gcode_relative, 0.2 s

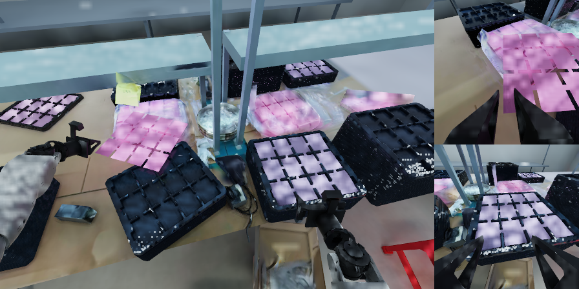R 442 -253 202, 93 0 -37, 1 -100 3, 90. L 724 599 160, 78 -27 -56, -33 -94 -1, 27. Base. Head 0 50. Camera 159 60 809, 65 0 -76, 0 -100 0

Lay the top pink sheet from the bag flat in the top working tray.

T1 G91 G1 X0.0 Y0.0 Z0.0 A0.0 B0.0 C0.0 S89.3
T2 G91 G1 X-1.6 Y0.9 Z-6.1 A-0.5 B0.2 C0.8 S27.9
